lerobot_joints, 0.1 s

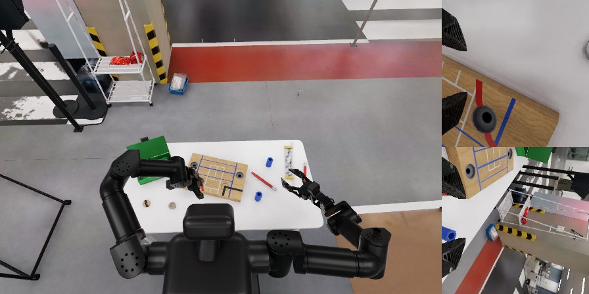R joints -67 -98 111 -100 -57 -41 15, 430 -386 227, 78 56 -26, 62 -75 25, 58. L joints -110 29 -130 -108 -97 -40 8, 403 62 82, 5 -27 -96, 99 14 1, 59. Camera -108 -42 1327, 55 -1 -84, -2 -100 -1
{"right_j1.pos": -67.5, "right_j2.pos": -97.8, "right_j3.pos": 111.2, "right_j4.pos": -100.3, "right_j5.pos": -57.2, "right_j6.pos": -41.0, "right_j7.pos": 14.5, "right_grip.pos": 61, "left_j1.pos": -109.8, "left_j2.pos": 28.9, "left_j3.pos": -130.3, "left_j4.pos": -107.5, "left_j5.pos": -97.4, "left_j6.pos": -39.9, "left_j7.pos": 8.3, "left_grip.pos": 63}

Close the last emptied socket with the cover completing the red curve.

{"right_j1.pos": -67.5, "right_j2.pos": -97.8, "right_j3.pos": 111.2, "right_j4.pos": -100.3, "right_j5.pos": -57.2, "right_j6.pos": -41.0, "right_j7.pos": 14.5, "right_grip.pos": 61, "left_j1.pos": -111.3, "left_j2.pos": 31.2, "left_j3.pos": -132.0, "left_j4.pos": -109.9, "left_j5.pos": -98.7, "left_j6.pos": -40.5, "left_j7.pos": 8.9, "left_grip.pos": 69}
